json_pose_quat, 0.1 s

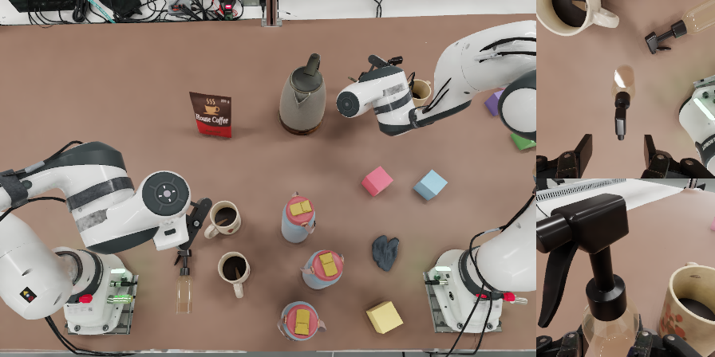R 624 -377 78, 62 -54 -57, -66 -75 -1, 43. L 138 301 235, 18 36 -91, -90 43 -1, 54. Camera -89 8 1036, 36 2 -93, -1 -100 -2
{"right": {"position": [0.624, -0.377, 0.078], "rotation": [0.158, 0.829, -0.317, 0.433], "gripper": 0.043}, "left": {"position": [0.138, 0.301, 0.235], "rotation": [0.179, -0.522, 0.827, 0.108], "gripper": 0.054}}

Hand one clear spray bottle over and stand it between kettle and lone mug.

{"right": {"position": [0.635, -0.370, 0.059], "rotation": [0.166, 0.825, -0.304, 0.446], "gripper": 0.002}, "left": {"position": [0.138, 0.299, 0.234], "rotation": [0.176, -0.523, 0.826, 0.112], "gripper": 0.055}}
